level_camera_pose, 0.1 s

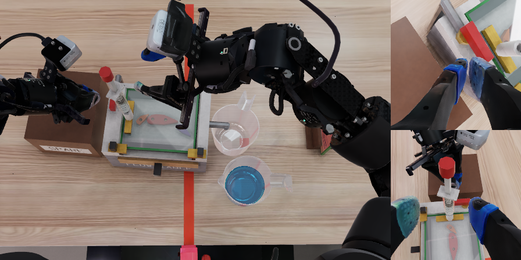R -74 565 258, -85 51 14, 17 1 99, 41. L -177 731 285, 59 76 29, 72 -33 -61, 4. Camera 896, 0 96 29, 100 0 0
R482641314415551514517501599041 L456683321559576529572467439004

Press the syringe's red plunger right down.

R480642314415551514517500599042 L456684321558577527572467439004
